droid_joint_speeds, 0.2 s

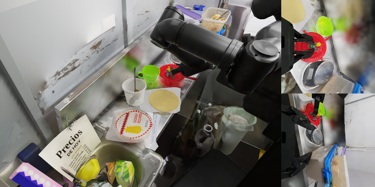R joints 46 -12 -5 -148 -13 22 4, 377 -211 116, 95 19 -25, 19 -98 -2, 95. L joints 77 163 39 -129 125 -47 73, 438 29 54, 71 1 -70, 0 -100 -1, 20. Camera -159 757 740, 57 -46 -68, -62 -78 0

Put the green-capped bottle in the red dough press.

[0.00, 0.00, 0.00, 0.00, 0.00, 0.00, 0.00, 0.00, -0.01, -0.02, 0.02, -0.01, 0.06, 0.04, -0.03, 0.63]
